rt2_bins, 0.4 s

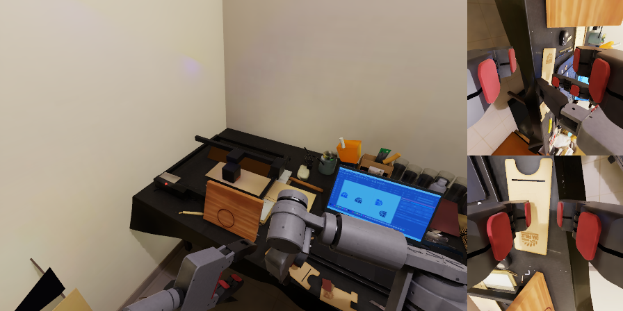R 554 -190 30, 20 -16 -97, -71 66 -25, 65. L 540 -26 96, 61 -55 -57, 43 -38 82, 106. Base. Camera 130 1 802, 83 0 -56, 0 -100 -1

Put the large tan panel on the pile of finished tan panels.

0 137 120 136 140 135 91 0 128 128 128 128 128 128 0 128 128 128
